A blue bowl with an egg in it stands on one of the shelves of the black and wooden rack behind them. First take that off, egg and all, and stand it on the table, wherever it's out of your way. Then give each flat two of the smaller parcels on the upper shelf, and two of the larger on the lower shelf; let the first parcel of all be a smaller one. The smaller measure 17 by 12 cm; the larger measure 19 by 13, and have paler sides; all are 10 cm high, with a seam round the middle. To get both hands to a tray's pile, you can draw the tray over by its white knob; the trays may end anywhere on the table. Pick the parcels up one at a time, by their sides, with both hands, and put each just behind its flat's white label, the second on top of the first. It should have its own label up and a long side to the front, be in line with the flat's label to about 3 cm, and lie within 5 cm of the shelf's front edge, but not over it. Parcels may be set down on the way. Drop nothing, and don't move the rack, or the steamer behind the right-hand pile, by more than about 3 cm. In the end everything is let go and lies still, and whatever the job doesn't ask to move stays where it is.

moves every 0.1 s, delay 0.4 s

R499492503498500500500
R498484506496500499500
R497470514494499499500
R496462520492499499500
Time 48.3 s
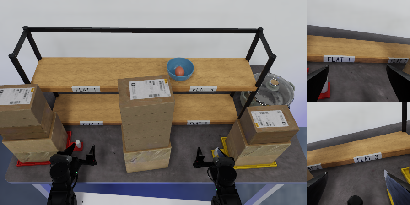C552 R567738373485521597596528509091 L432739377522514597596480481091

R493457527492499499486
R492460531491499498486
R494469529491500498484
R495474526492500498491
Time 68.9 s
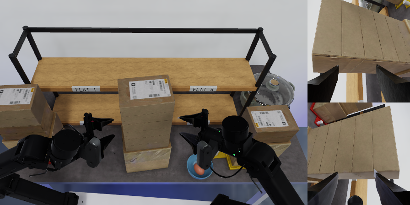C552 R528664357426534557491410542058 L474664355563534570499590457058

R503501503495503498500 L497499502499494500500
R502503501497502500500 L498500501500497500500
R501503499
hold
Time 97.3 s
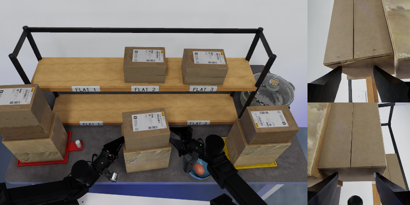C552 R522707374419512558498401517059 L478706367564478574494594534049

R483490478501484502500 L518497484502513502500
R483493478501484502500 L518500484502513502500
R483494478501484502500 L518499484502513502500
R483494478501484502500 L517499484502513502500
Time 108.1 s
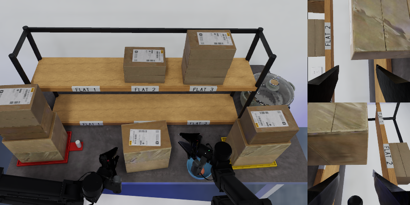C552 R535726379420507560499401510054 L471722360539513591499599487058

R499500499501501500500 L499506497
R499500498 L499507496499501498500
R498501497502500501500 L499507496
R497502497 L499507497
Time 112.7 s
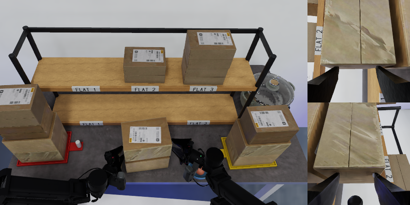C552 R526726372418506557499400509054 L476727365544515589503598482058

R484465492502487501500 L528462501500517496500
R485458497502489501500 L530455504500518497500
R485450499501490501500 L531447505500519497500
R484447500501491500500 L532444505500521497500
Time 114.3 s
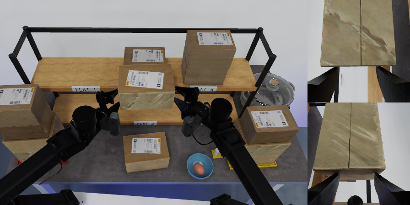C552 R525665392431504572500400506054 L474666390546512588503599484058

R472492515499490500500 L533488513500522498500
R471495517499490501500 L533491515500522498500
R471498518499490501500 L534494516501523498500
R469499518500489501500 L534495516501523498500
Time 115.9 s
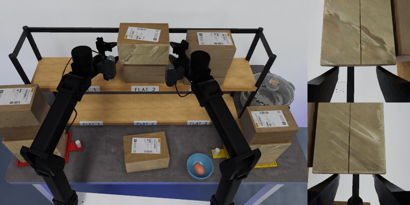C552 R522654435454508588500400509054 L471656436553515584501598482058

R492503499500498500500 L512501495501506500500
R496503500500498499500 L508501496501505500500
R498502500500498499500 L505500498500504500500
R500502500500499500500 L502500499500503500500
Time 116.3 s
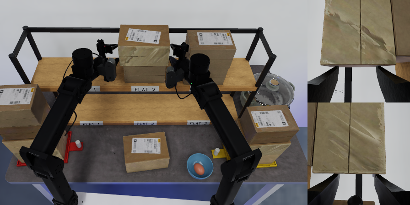C552 R522656435455507589501400508054 L471657436553514583501598483058

R502502500 L500500500
R504501501500500499500 L497501501500501501500
R505500502500501499500 L495502502500499501500
R507500502 L494503503
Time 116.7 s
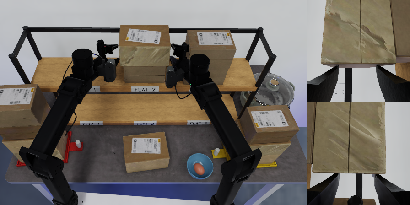C552 R523656436457507590501400508054 L471657435554514583501599483058

R506501502 L496504503
R502501501 L498505503
L500505502
L501505502
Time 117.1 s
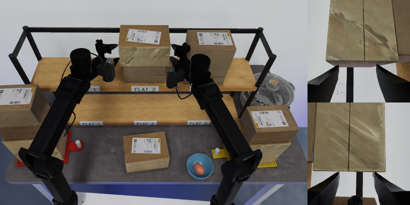C552 R524656435457507590501400508054 L471656435554513583501599484058

R499502501 L501505502
R499502501 L501505502
L501504502
L500503502
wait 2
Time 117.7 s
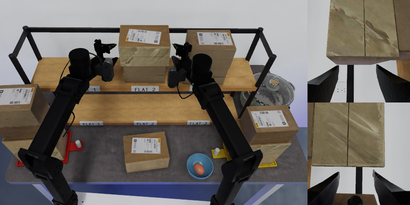C552 R525656436458507590501400508054 L470656435554513583501599484058

hold
hold
R502506493498501500500 L499506493498498500500
R504513486497501500500 L497514487497497500500
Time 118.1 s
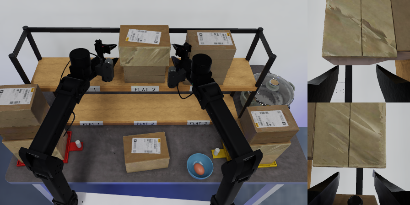C552 R525656436457507590500400508054 L470657436554514583500599483058

R506518480495501500500 L496521481495495500500
R506520477495501500500 L496523478494494500500
R504523476494501500500 L497524476494494500500
R503524477494501500500 L498525477494494499500
R503525478494501500493 L499526477494494499500
R503525479494500500493 L500526478495494499500
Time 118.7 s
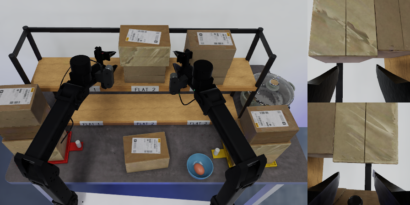C552 R527663430457513590498401513054 L469664430551519584500598478058

R502524479494500501494 L500525478496495499500
R502524479495500501500 L500525478496495499500
R502525479495500501500 L501524477496495499500
R502524480495501501500 L501524477496495499500
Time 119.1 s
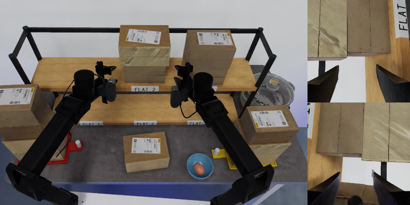C552 R528673422458521588497402521050 L469674420546527585500595470058

R502523479495501501495 L500526478496495499500
R502524479495500501495 L500525478496495499500
R502524480495500501495 L500524478497495498500
R502524480496500501500 L500524478497495498500
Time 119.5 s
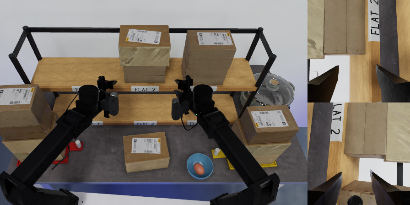C552 R529684413457528586496404529046 L469684411542532585501593464058

R502524480496500501500 L499524478497495498500
R502523480496500501500 L499524478497495498500
R502522480496500501495 L499524478498496498500
R502523480496500501495 L499524478498496498500
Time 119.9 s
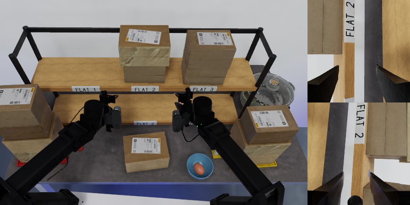C552 R529694405456534583495407535040 L470696401538538585503591459058

R502524480496500501495 L499524478498496498500
R502524480496500502500 L499524478498496498500
R502523480496500502500 L498524479498496498500
R502522480496501501500 L498524479498496498500
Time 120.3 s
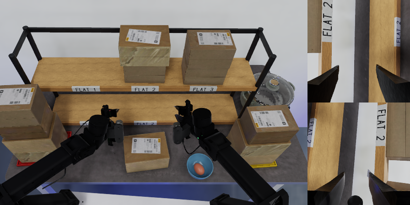C552 R530705397456539581494409541036 L471707392535542584504589454058

R502523480496500501495 L498525479499497497500
R503524480496500501495 L498525479499497497500
R503524480496500501500 L498524479499497497500
R502523480496500502500 L497523479499497497500
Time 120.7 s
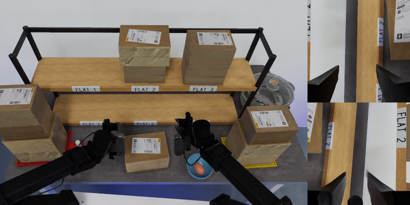C552 R531715389455544577493412547033 L471718383533546583504587450058

R503523480496500502500 L497524479499497497500
R503524480496500502500 L497524479499498497500
R502524481496500501500 L498524480499498496500
R502524481496500501500 L498525480499498496500
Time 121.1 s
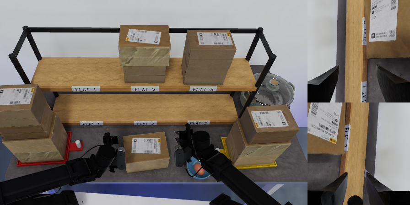C552 R532726381454549574492415552029 L471729374532548582505585448058

R503524481497500502500 L498525480499498496500
R503523482497499502500 L498524481499499496500
R502513489 L499514488500499496500
R500509491498500502500 L499511491500499496500
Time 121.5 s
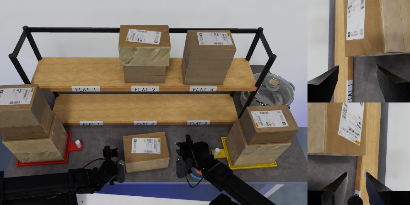C552 R533737373453554570492418557029 L471740365533550580505584446058

R500510490 L500510491500499496500
R501512490498500501500 L499512490500499497500
R501509493 L499509492500499497500
R501504496 L499505496501498497500
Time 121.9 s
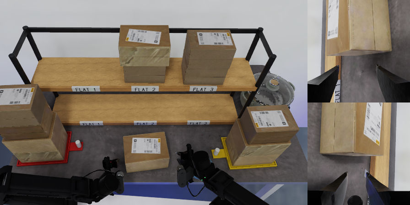C552 R534745367452557567491421561029 L470749359534551579506583444058

R501503497500500501500 L499503497501498497500
R500502497 L499503497500499497500
R500503495499500502500 L499504497
R500503496 L499504496
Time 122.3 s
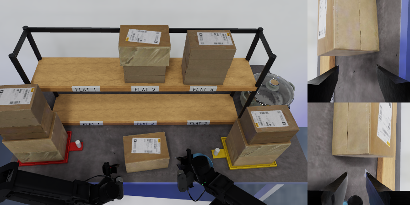C552 R534750363451558565490423563029 L470754355536552578506582443058

R500504496 L500504496
R500503496499500501500 L499503497
hold
hold
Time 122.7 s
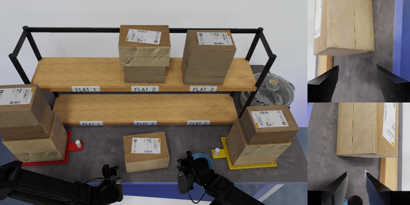C552 R535752362451559564490423563029 L470756353536552578506582443058

L499498501
L499498502
hold
hold
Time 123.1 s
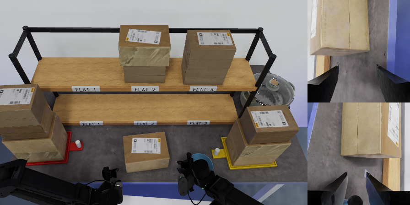C552 R535754361450559563490424564029 L470757352536552577507582442058

hold
hold
hold
R496500506 L502500506
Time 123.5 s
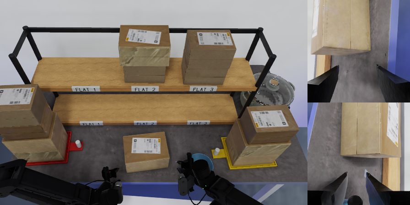C552 R535753361450559563491424564029 L470757352536551578508582443058

R493500511 L504500512500501500500
R488498519 L508500519
R485496524 L510500524
R484496525 L511499524500503499500
R485496523503499501500 L512499522500504499500
R481495511502496503500 L518498511499505497500
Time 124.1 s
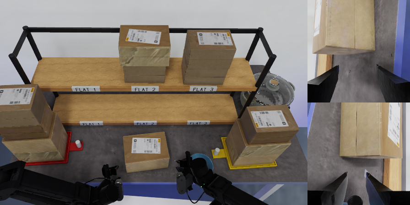C552 R533754363451560563491425565029 L470757356535550579509582444058

R477494499501494505500 L525495502499507495500
R475492491499490507500 L528492495498509492500
R475490488499488509500 L527491492497510491500
R471488484498485511500 L531488489496512488500
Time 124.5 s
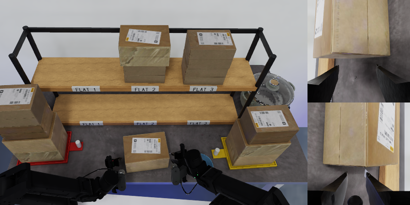C552 R528754371450560563491424565029 L472757365536550579509582443058

R470488484498484511500 L532488488496513488500
R471483485499484511500 L532484489496512488500
R470478486500485512500 L531479490496512487500
R471472486500485512500 L530473490496512487500
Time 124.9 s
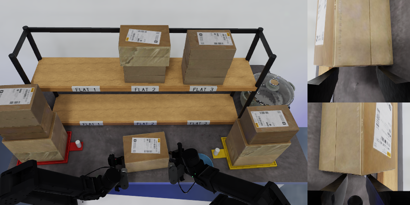C552 R525753371449559563491424564029 L475757366537550578509582444058

R471468486499485511500 L530469490497511487500
R472475486499485510500 L531475490497511488500
R472482486499485511500 L531481490497512488500
R472485486499485511500 L531483490497512488500
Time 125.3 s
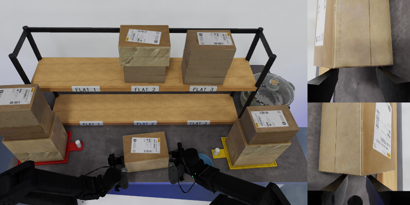C552 R525751371448558563492424564029 L475756366538550578508582443058

R471485486499485511500 L531483490497512487500
R471485486500485511500 L531483490497512487500
R472485486500485511500 L531484490497512487500
R472485486500485511500 L531484490497512487500
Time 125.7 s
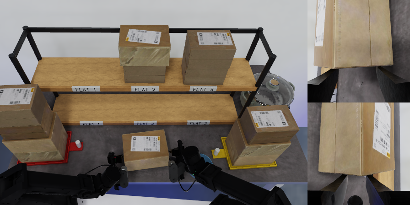C552 R525748371448558563492424564029 L475753366537550578509582443058

R472485486500485511500 L531484490497512487500
R472482493500483512500 L531480498497512488500
R472479501500482513500 L532476507498513488500
R473474509501480515500 L532472517499514488500
R473472512501479516500 L532470522501515489500
R473472514501478516500 L532468524502516489500
R474473514502477516500 L532468524502517489500
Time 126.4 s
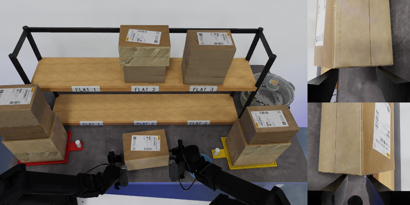C552 R525748373447558562492424565029 L475752367538551577509581442058

R475475513502477516500 L532470524502518489500
R476476512502477516500 L532471524503519489500
R477478512502478516500 L533472524504519489500
R478480513502478516500 L533473523504520489500
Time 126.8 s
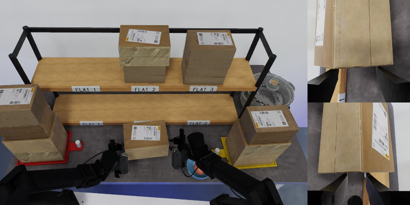C552 R525743384439554558494424565029 L475748379538551577508581442058

R479482514502478515500 L533475523504521489500
R480484514502478515500 L533476523504521489500
R481487513501479514500 L533478523504522489500
R481489513501480514500 L533480522504522490500
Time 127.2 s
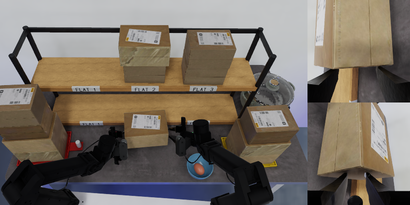C552 R524740395429547552496424564029 L474745392541551576506581442058

R482491514501480514500 L532481521504522490500
R482492515502481514500 L532483520503523490500
R483495515502482512500 L532485520503523489500
R483497516501483511500 L532488519503523489500
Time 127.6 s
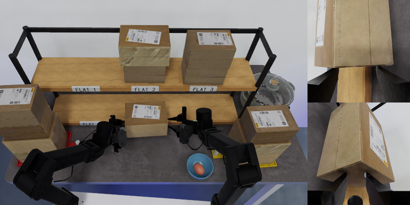C552 R524738408419539544497423564029 L474743405545550574505581442058

R483499516500485509500 L532489518503522490500
R482501517500487507500 L532490517503521490500
R481501513500489505500 L531490512503520491500
R481502508500491504500 L532490507503520491500
